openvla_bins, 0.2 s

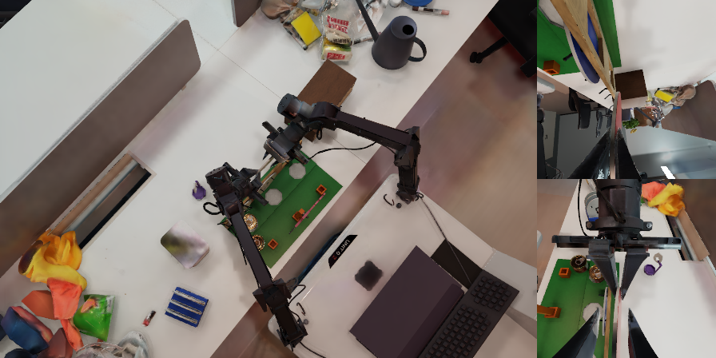R 4 -55 1301, -61 66 44, -73 -68 2, 28. L -34 -18 1343, 43 -42 80, -72 -69 3, 4. Camera 1498, 0 -24 -97

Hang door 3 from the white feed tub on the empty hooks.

128 128 128 128 128 128 83 128 128 128 128 128 128 0
